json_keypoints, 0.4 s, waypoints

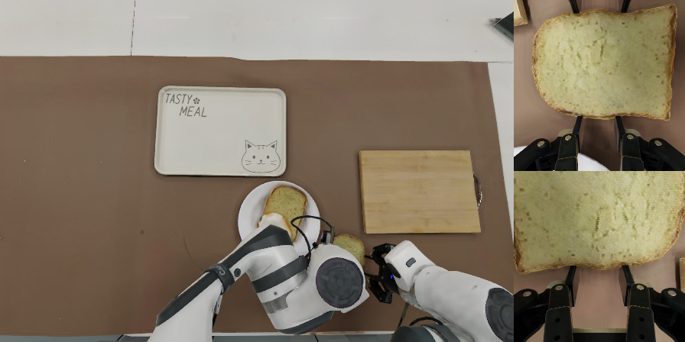R 329 -312 24, 2 16 -99, 98 -19 -2, 41. L 354 -190 23, -5 -19 -98, -98 20 2, 36. Camera 471 3 757, 15 -2 -99, 1 -100 2
{"right": {"points": [327.3, -330.5, 142.6, 299.4, -305.9, 24.6, 358.9, -317.5, 23.7]}, "left": {"points": [360.4, -167.4, 141.0, 326.5, -184.1, 23.7, 381.6, -195.1, 22.8]}}

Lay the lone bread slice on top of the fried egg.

{"right": {"points": [329.5, -307.2, 201.5, 303.1, -283.4, 83.0, 362.1, -294.4, 82.9]}, "left": {"points": [364.6, -142.5, 201.0, 331.1, -160.4, 83.8, 386.1, -171.3, 83.1]}}
